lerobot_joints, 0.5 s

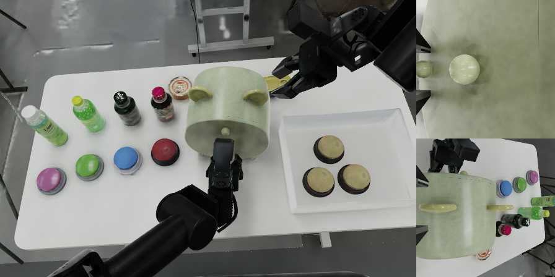R joints -78 -40 81 -74 -37 23 56, 562 -121 315, 7 64 -76, 99 -11 0, 44. L joints -27 10 -59 -66 49 10 41, 492 -3 49, 76 -9 -65, -11 -99 0, 44. Camera 150 -1 909, 43 5 -90, 0 -100 -6
{"right_j1.pos": -77.9, "right_j2.pos": -40.3, "right_j3.pos": 81.0, "right_j4.pos": -74.0, "right_j5.pos": -37.4, "right_j6.pos": 22.6, "right_j7.pos": 56.4, "right_grip.pos": 42, "left_j1.pos": -27.1, "left_j2.pos": 10.0, "left_j3.pos": -59.1, "left_j4.pos": -65.6, "left_j5.pos": 49.4, "left_j6.pos": 9.9, "left_j7.pos": 40.6, "left_grip.pos": 41}

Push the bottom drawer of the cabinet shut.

{"right_j1.pos": -77.9, "right_j2.pos": -40.3, "right_j3.pos": 81.0, "right_j4.pos": -74.0, "right_j5.pos": -37.4, "right_j6.pos": 22.6, "right_j7.pos": 56.4, "right_grip.pos": 42, "left_j1.pos": -23.4, "left_j2.pos": 16.7, "left_j3.pos": -59.6, "left_j4.pos": -81.3, "left_j5.pos": 51.4, "left_j6.pos": 14.0, "left_j7.pos": 47.9, "left_grip.pos": 41}
